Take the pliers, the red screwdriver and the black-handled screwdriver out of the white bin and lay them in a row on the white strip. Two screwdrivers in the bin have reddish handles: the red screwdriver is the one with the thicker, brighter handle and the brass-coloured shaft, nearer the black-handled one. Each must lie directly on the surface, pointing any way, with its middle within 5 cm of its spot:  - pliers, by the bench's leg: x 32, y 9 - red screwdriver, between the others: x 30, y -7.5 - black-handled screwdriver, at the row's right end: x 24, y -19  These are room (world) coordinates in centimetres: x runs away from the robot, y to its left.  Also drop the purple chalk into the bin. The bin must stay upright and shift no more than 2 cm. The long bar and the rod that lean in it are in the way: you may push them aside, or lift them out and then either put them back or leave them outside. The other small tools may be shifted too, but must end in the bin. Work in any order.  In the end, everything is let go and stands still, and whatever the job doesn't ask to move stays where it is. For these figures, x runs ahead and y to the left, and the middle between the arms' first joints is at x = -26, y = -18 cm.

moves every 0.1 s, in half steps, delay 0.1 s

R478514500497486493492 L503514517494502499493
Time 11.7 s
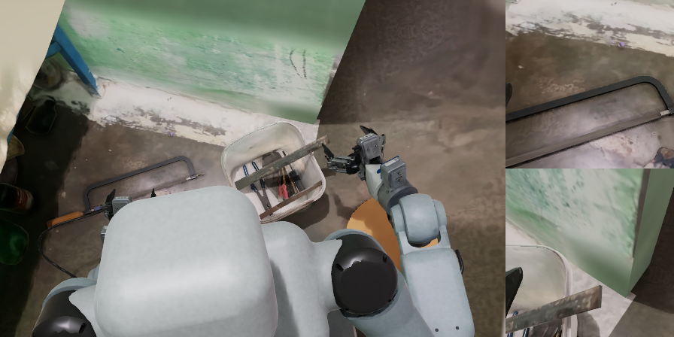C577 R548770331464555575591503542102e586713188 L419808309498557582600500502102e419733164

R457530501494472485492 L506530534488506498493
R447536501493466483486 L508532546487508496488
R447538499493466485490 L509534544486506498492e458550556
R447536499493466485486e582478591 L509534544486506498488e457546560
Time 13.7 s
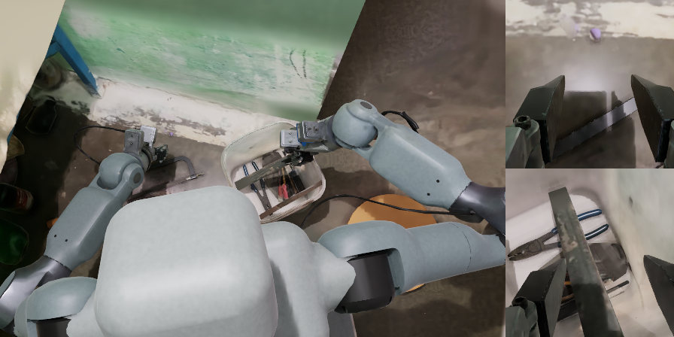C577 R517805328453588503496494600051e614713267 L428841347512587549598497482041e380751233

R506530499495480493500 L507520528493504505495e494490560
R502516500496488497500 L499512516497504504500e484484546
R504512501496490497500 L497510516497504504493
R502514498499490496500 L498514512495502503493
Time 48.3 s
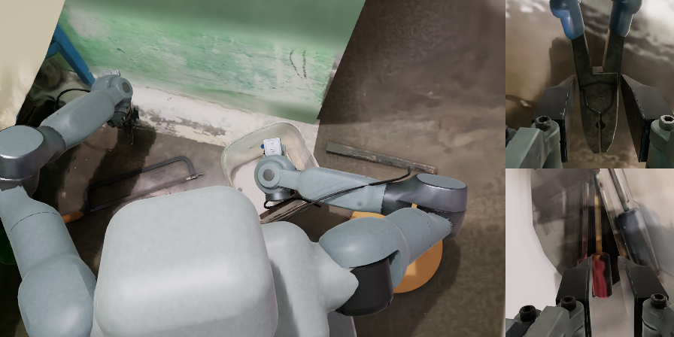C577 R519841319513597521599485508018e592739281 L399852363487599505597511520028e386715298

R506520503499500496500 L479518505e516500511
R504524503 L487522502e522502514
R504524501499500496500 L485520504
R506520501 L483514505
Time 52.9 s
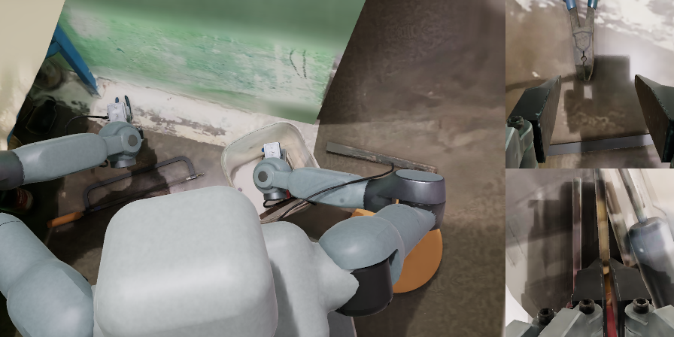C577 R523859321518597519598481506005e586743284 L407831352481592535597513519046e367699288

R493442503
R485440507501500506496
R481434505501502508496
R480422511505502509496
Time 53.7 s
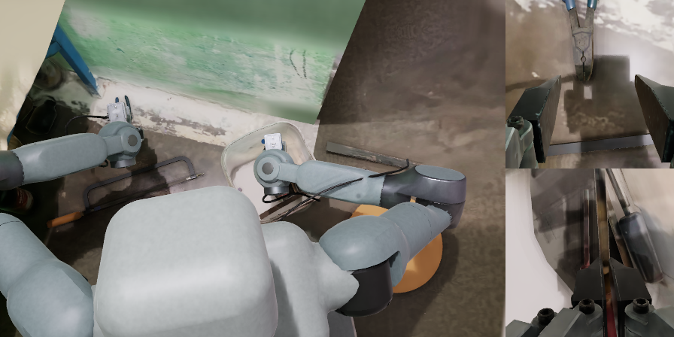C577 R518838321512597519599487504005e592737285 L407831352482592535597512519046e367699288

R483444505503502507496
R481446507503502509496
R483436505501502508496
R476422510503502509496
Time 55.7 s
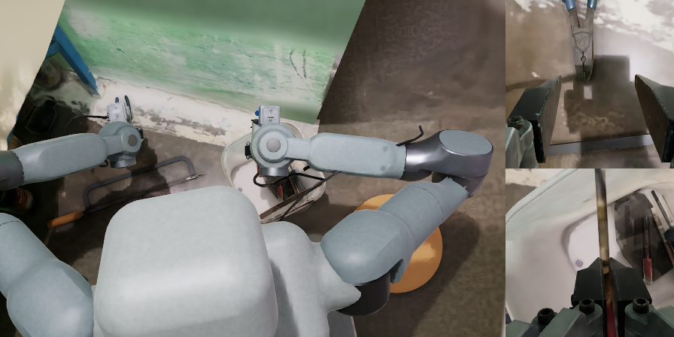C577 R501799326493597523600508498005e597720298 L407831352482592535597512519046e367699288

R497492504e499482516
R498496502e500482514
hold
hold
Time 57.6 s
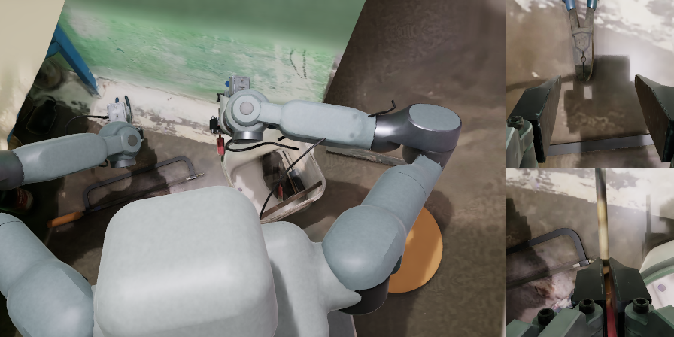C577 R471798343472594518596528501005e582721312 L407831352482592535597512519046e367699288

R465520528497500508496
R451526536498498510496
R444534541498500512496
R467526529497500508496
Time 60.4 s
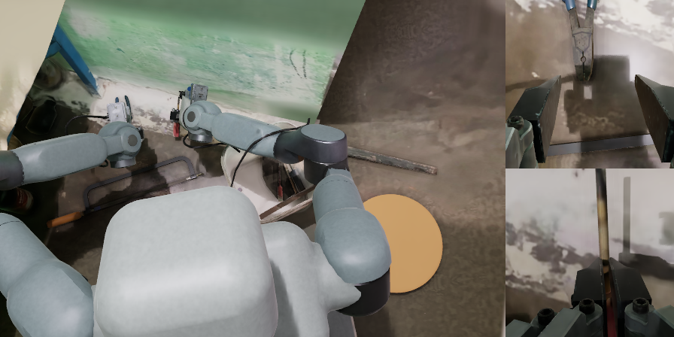C577 R437856370463587533591540496005e535746309 L407831352482592535597512519046e367699288

R502522500
R502520500
R500518498
R500518498
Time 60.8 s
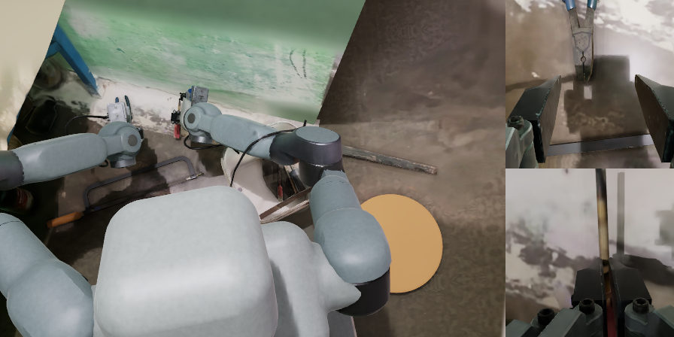C577 R437859371463587533592540496005e533746308 L407831352482592535597512519046e367699288

R500518498
R500514498
R500508498500498500521
R500504498500498500521
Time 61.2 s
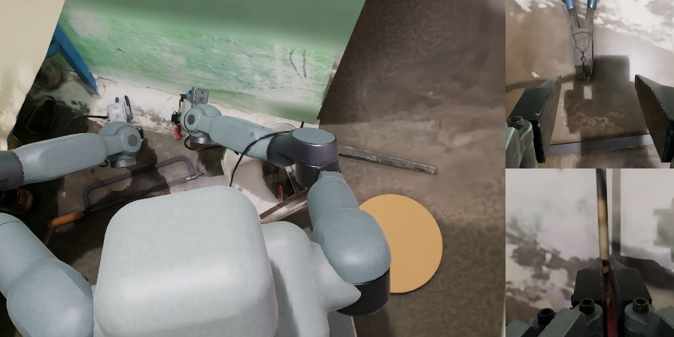C577 R436861371463587533591540496008e531747307 L407831352482592536597512519046e367699288

R502504498500500500517
R502502498500500500506
hold
hold
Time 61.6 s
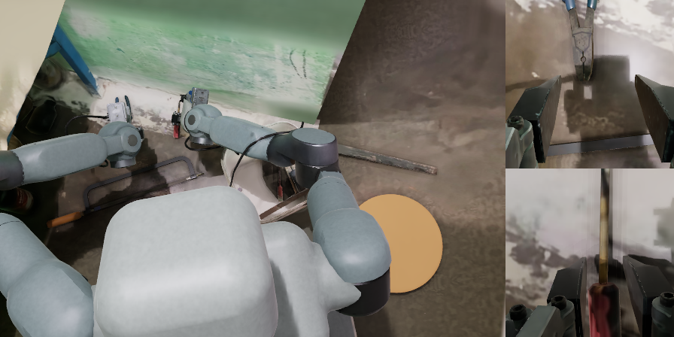C577 R437861370463587533591540496025e533746308 L407831352482592536597512519046e367699288

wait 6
R507456493
R514412488
R516384478501494492500
R512380466500486486500
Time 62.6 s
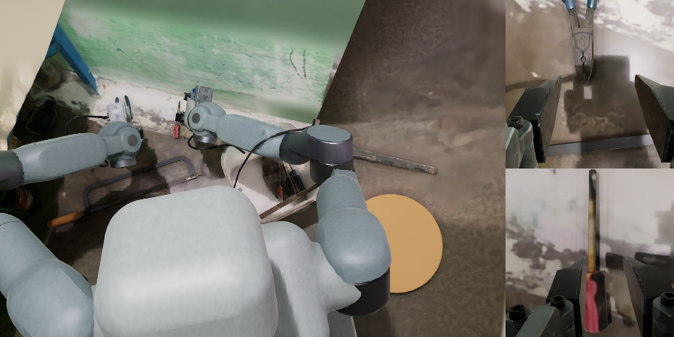C577 R443850368467589533593536497025e542744310 L407831352482592536597512519046e367699288

R516384456499484484500
R525390460501484482500e543482509
R527392458501484482500e536486504
R527392458501486484500
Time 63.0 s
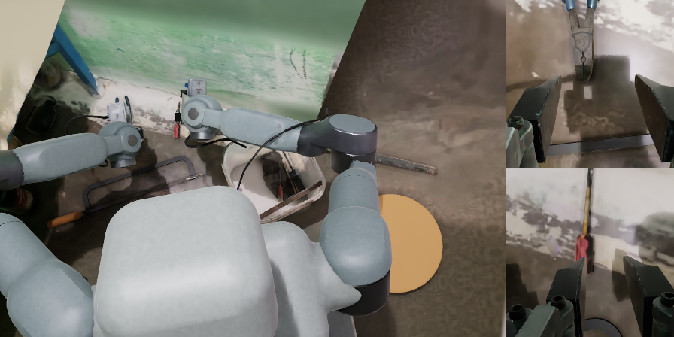C577 R449832361477593530597523506025e551739313 L407831352482592536597512519046e367699288

R531394459501486482500
R533394459501484480500
R543404453501484480500
R553414448501484480500
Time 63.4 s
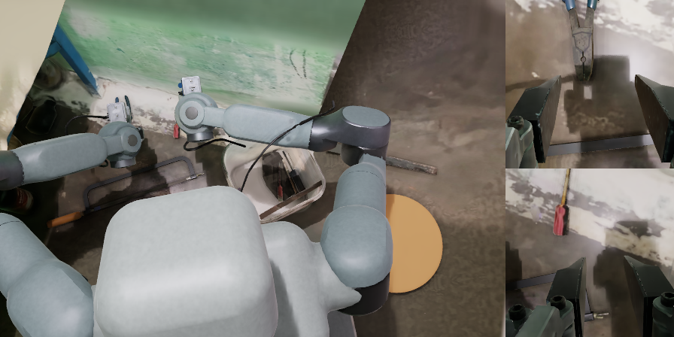C577 R459810350490596528598506516025e556733317 L407831352482592536597512519046e367699288

R555440451501486482500
R549460454503488484500e520434538
R551472454501490484500e515402557
R534478479504494489500
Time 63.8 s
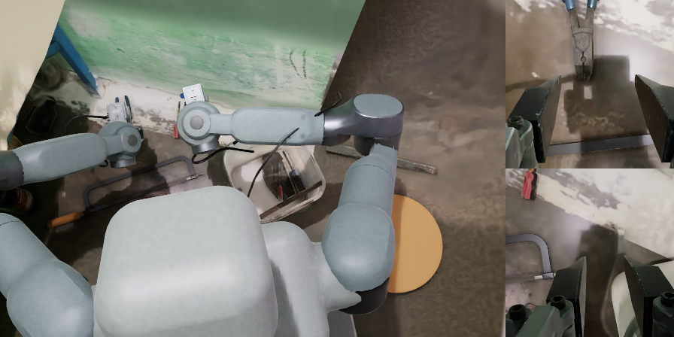C577 R471801340500596527597494524025e561724322 L407831352482592536597512519046e367699288

R534488477504494489494
R549494462502494486494e506440525
R558492455501492484500e505426531
R537492476502494490500
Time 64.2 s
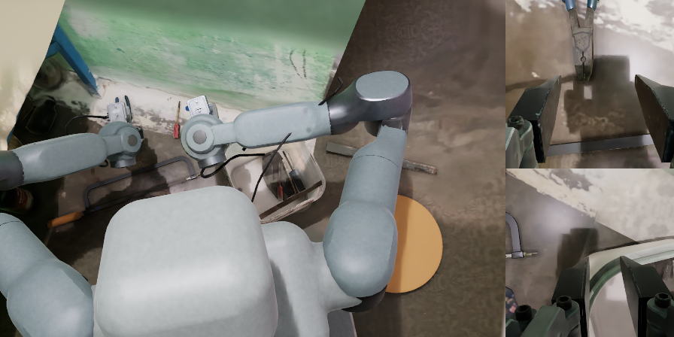C577 R478800335506596528595486527021e562713327 L407831352482592536597512519046e367699288

R537496474502494490500
R551498464502494488500e499450516
R561498454500492486500e492438521
R537496472502494490500
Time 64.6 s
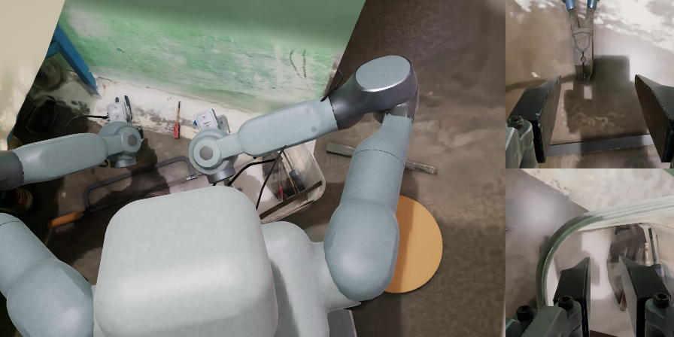C577 R489799327513595530592477531020e561703331 L407831352482592536597512519046e367699288

R537502474502494488494
R550508468500492486494e482468513
R562512460501492482500e475460516
R539506476502494488500
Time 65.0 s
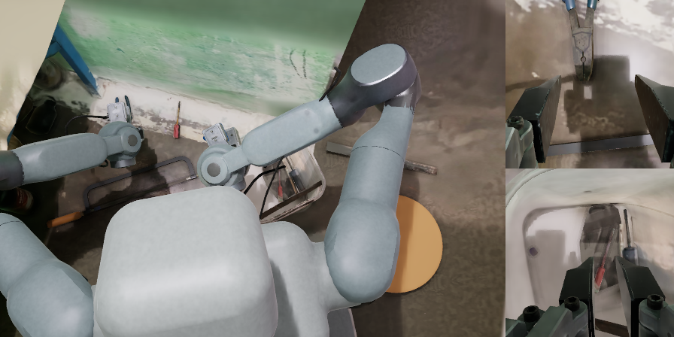C577 R497801322519593531589470534015e560697333 L407831352482592536597512519046e367699288

R533524487501496492500
R539542497501498494500e485486507
R552556491500498490500e478486508
R545558508502498490500
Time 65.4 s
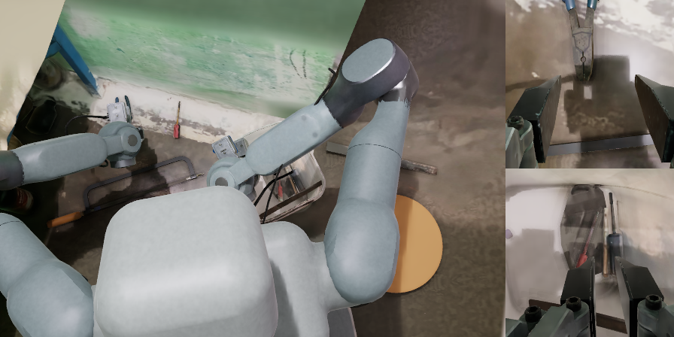C577 R506808318525591532586464537014e556695334 L407831352482592536597512519046e367699288

R534564516503500494500
R531568520503502494500e475510504
R522544512e466490508
R521542520
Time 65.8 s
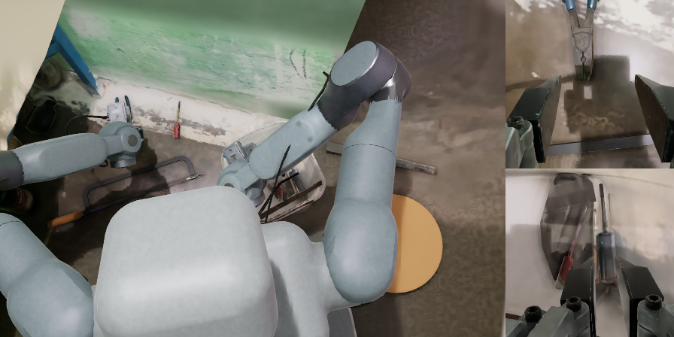C577 R512820320527590533585461536014e553697335 L407831352482592536597512519046e367699288

R523554522503500496500
R531568522501500494500
R518544513e482514501
R517542517501500496500e482514499
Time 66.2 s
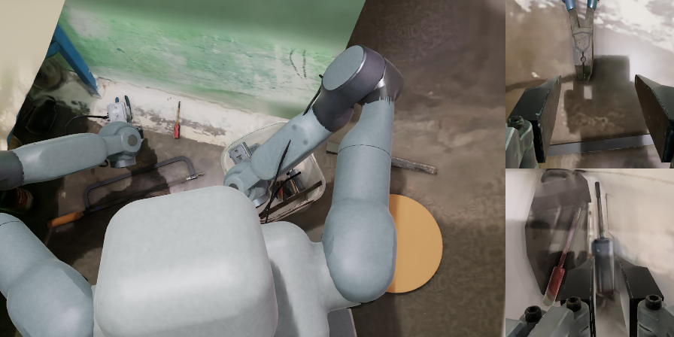C577 R516829322529590533584460536014e550700335 L407831352482592536597512519046e367699288

R519554519503500496500
R529562521503502494500
R520544514
R514534515
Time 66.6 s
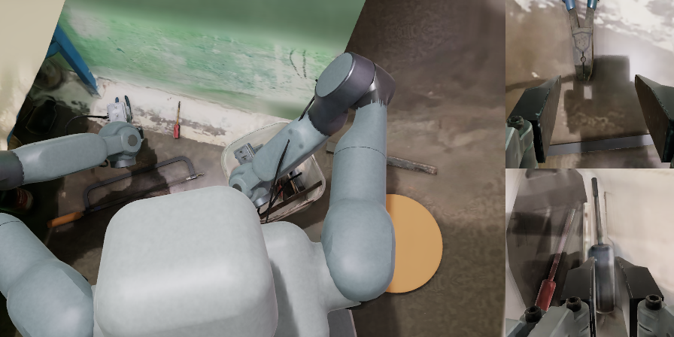C577 R520839325531589534583458536014e548705334 L407831352482592536597512519046e367699288

R512534514502500498500
R514532513501500496500
R510526510
R507520509e508520491
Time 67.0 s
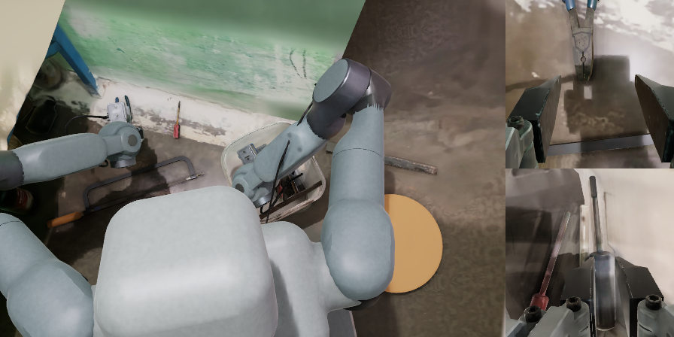C577 R522846327532588534583456536014e548709332 L407831352482592536597512519046e367699288

R507518507e510520491
R507514507502500498500
R505512509
R503512507
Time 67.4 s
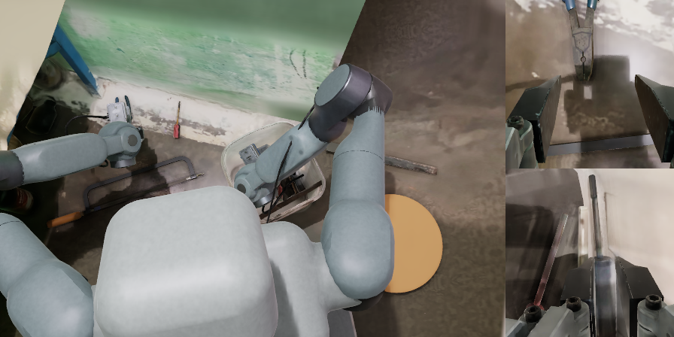C577 R523849328533588534582456536014e549712331 L407831352482592536597512519046e367699288

R503514507
R503510507
R501504504
Re505508497
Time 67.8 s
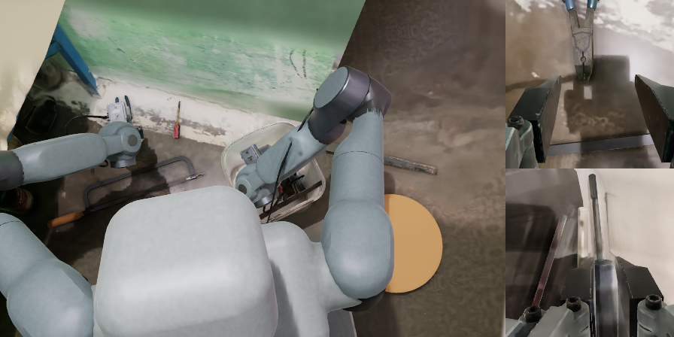C577 R524851328533588535582455536014e548713331 L407831352482592536597512519046e367699288

Re505506497
hold
R499500504
hold
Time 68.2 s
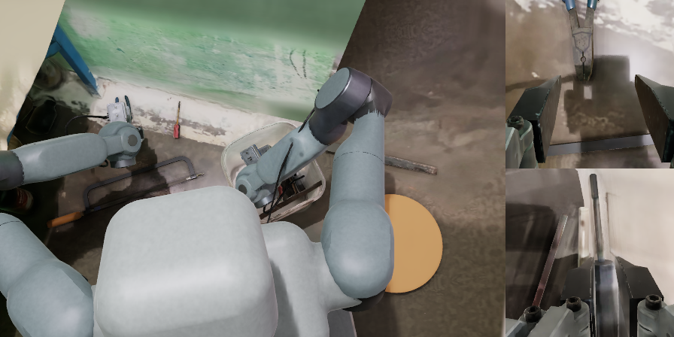C577 R524851328533588535582455536014e549714330 L407831352482592536597512519046e367699288

hold
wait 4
R509524508
R517548517
R521548518
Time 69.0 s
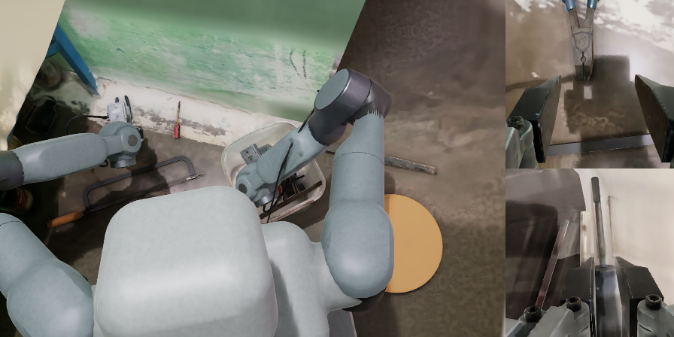C577 R525854330532588535582456536014e549715330 L407831352482592536597512519046e367699288

R520536516
R512524510e513522486
R511520508e517520487
R508512503
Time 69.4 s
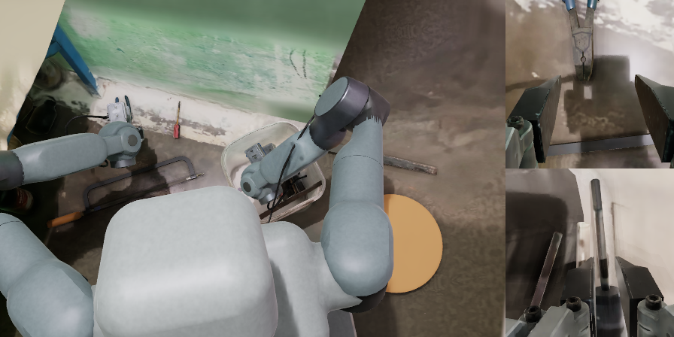C577 R527861332533588535582455536014e549719328 L407831352482592536597512519046e367699288

R504506503
R502502502500500500486
R502500500500498498486
R502500500500498498493
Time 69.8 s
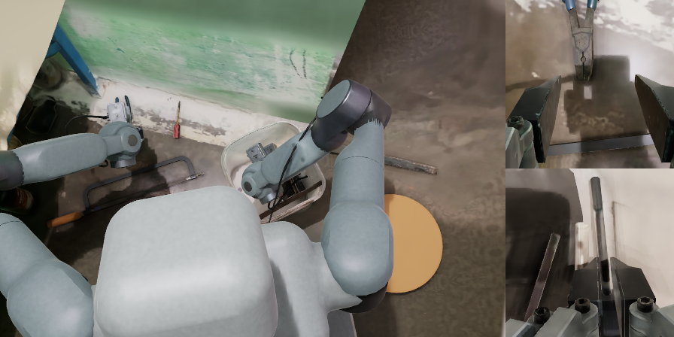C577 R528862332533588535582455536007e550720327 L407831352482592536597512519046e367699288

hold
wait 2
R496466499
R490430496
R473400493e536448516
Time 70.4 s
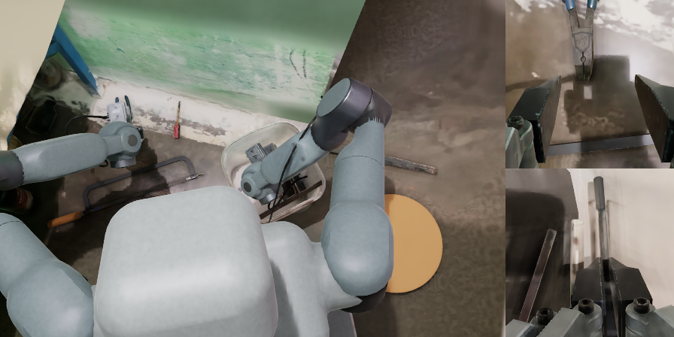C577 R528856332534587535581454536006e552717328 L407831352482592536597512519046e367699288

R458390487501498506496e536448514
R446388481501496508496
R445384478501494506496
R445384478501494506496
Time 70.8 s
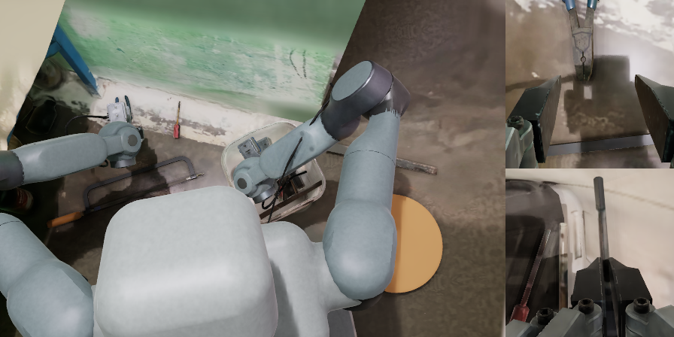C577 R522837331532587537581454537006e556707331 L407831352482592536597512519046e367699288

R447384479501494506496
R448384481501494506496
R446384483503494507496
R441388492503494507496e468418519
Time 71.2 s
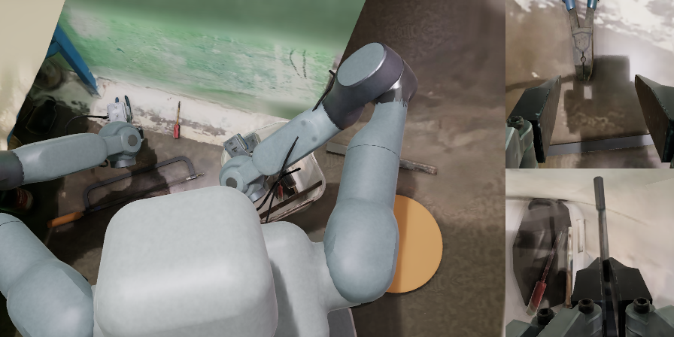C577 R513814328529587540581456538006e556696334 L407831352482592536597512519046e367699288

R431394500501494508496e454412519
R452434510503494507496
R479476503
R499498494
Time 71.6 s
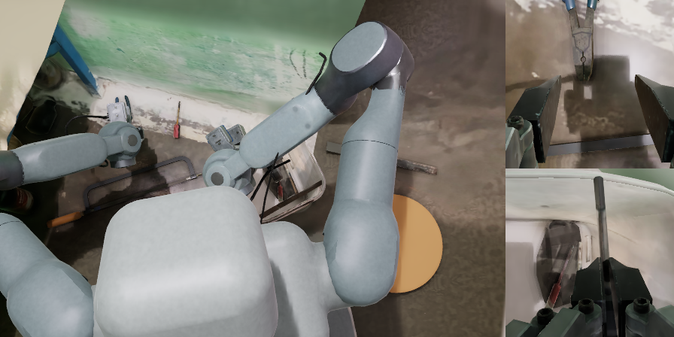C577 R504798329525588541582458540006e551683337 L407831352482592536597512519046e367699288

R499498496
R499498496
R497498495
hold
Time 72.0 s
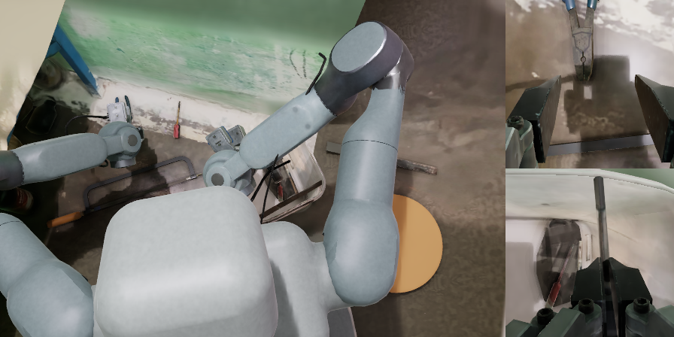C577 R504798328525588541581458540006e551683337 L407831352482592536597512519046e367699288

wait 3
R477488516497500504496
R454476531497498506496
R439468546498500510496e475446504
R458480531499500508496e471446503
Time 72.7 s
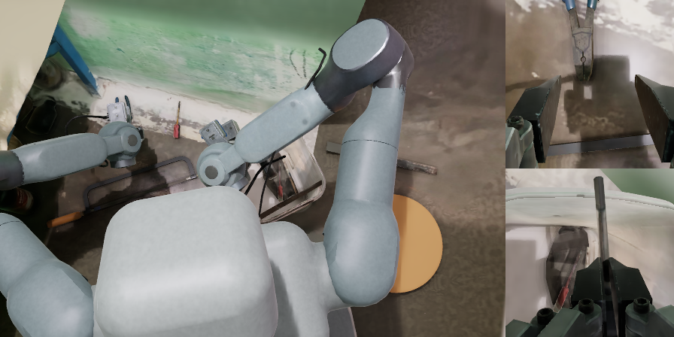C577 R498795331522589539582462542006e550681337 L407831352482592536597512519046e367699288

R462486542501498504496
R456494541497500504496
R442490553497500508496
R458492542499500506496
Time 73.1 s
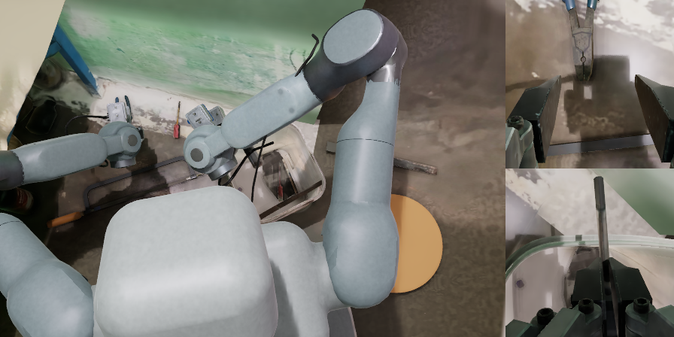C577 R487792339517591538583467544006e545674337 L407831352482592536597512519046e367699288

R460494542499502506496
R450498542497500508496
R440494553496500510496
R459496538497500506496
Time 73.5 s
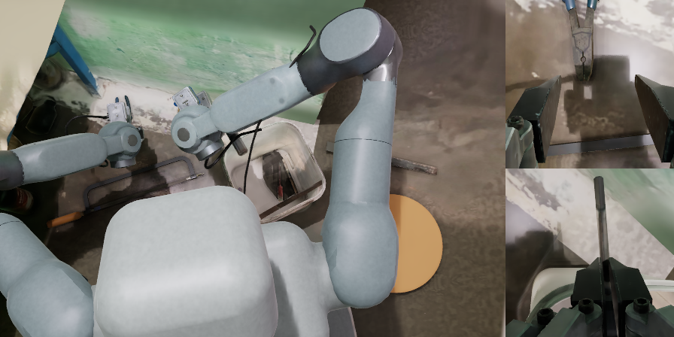C577 R477791347512593536584472546006e544674338 L407831352482592536597512519046e367699288

R461508540497500506496e498528502
R454522543497500508496e498544502
R449528550496502511496
R466520535497502508496
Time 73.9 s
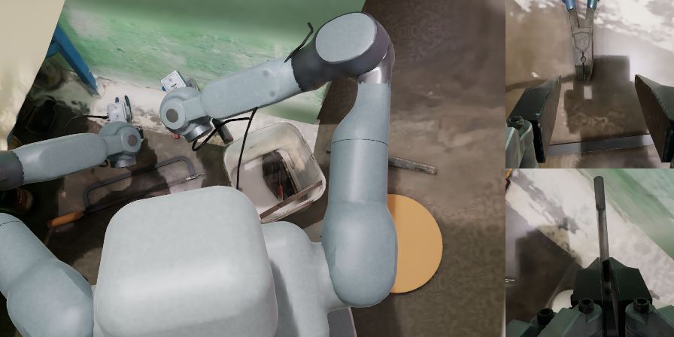C577 R468794354506594534585477547006e542679338 L407831352482592536597512519046e367699288

R478534531
R477554530499500504496e492562499
R478568533e493574495
R486550520
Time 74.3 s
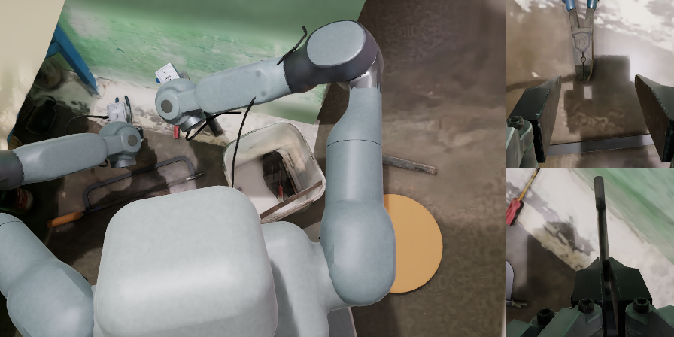C577 R463801360504594534586479547006e540686338 L407831352482592536597512519046e367699288

R491550515499502504496
R493562517
R502578514498502502496
R502556511e504554489
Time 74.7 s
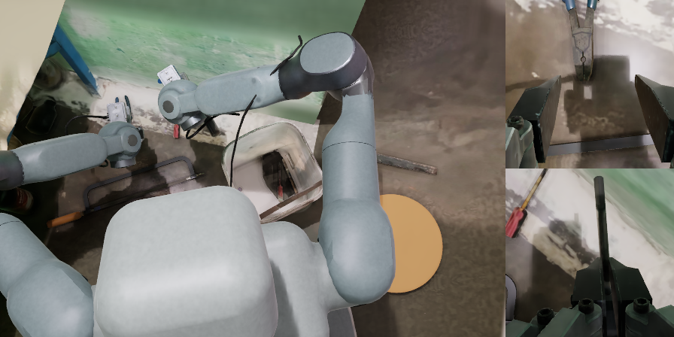C577 R461812363502594533586482547006e538695337 L407831352482592536597512519046e367699288

R504554513500502502496e508558487
R500566510
R504578513500502502496
R504558511
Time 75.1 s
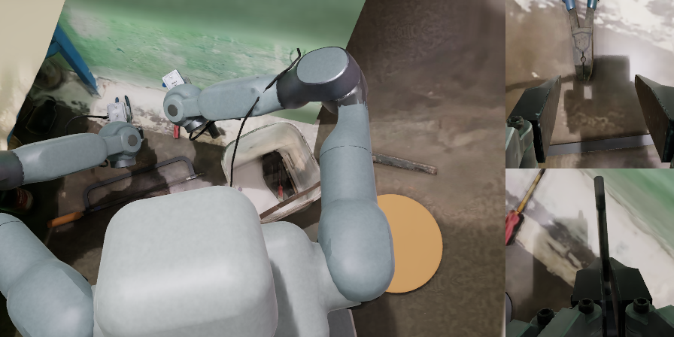C577 R460826365500594533587484547006e537706334 L407831352482592536597512519046e367699288

R506556511500500502496e499546484
R502566514e497554479
R505580509497502504496
R503556509
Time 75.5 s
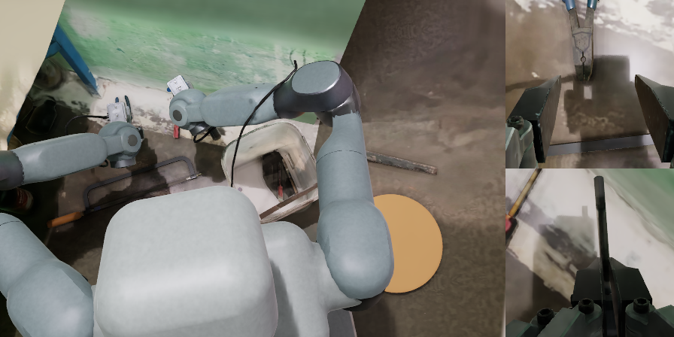C577 R459838367497594533587486548006e535714331 L407831352482592536597512519046e367699288

R506554511
R502560511
R507564507500502500496e486548475
R509552510e494544477
